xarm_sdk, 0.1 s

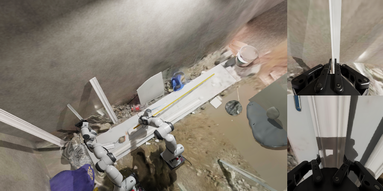R 542 -258 18, -1 27 -96, -100 -8 -1, 78. L 931 401 270, 82 1 -57, 1 -100 -1, 14. Camera 0 -1 2371, 34 -19 -92, -55 -84 -3
right.set_servo_cartesian([541.6, -257.8, 18.3, -179.4, 15.6, -85.2])
right.set_gripper_position(753)
left.set_servo_cartesian([930.8, 401.1, 270.2, -178.9, -55.3, -0.4])
left.set_gripper_position(135)

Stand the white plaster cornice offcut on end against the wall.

right.set_servo_cartesian([555.6, -256.3, 74.5, -176.5, 12.3, -79.4])
right.set_gripper_position(364)
left.set_servo_cartesian([927.2, 400.9, 272.7, -179.1, -55.1, -0.2])
left.set_gripper_position(347)
